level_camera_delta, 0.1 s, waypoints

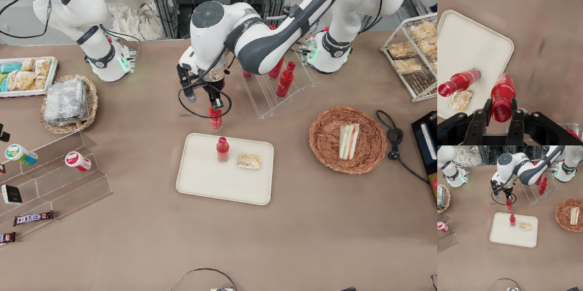R -40 702 437, -2 100 -2, -29 1 96, 28. Camera 950, -3 93 37, 100 4 0

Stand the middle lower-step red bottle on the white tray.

R450500430502498497472
